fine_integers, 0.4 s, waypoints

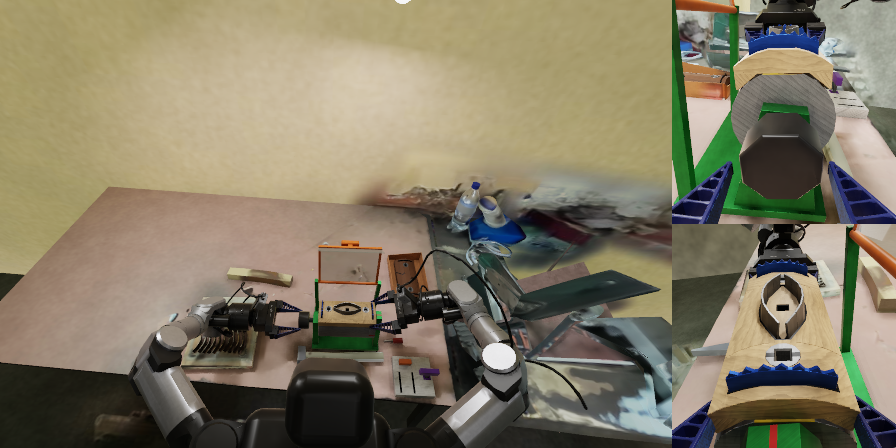R 409 -155 147, -3 96 -27, 99 0 -10, 84. L 406 86 104, 1 -100 0, -99 -1 10, 68. Camera -91 -22 1077, 70 -1 -71, 2 -100 3
40861,-15485,14728,-14387,-13323,-9803,8408,40598,8576,10413,12635,-11320,11352,6793

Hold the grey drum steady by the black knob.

40871,-15466,14733,-14400,-13322,-9784,6012,40480,7238,10507,12572,-11362,11339,6834
